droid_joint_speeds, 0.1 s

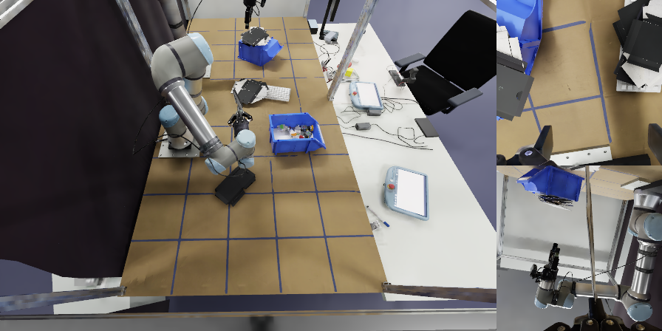R joints 41 -68 104 -30 -57 -16, 373 -375 276, -10 99 8, -97 -9 -22, 1. L joints -88 -84 -91 -100 92 12, 431 261 369, -9 3 -100, -17 -99 -2, 87. Camera 421 -1131 1018, 0 49 -87, 100 -1 -1

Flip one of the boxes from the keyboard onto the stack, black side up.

[0.00, -0.01, 0.01, 0.00, 0.02, 0.00, 1.00, 0.00, 0.00, 0.00, 0.00, 0.00, 0.00, 0.01]
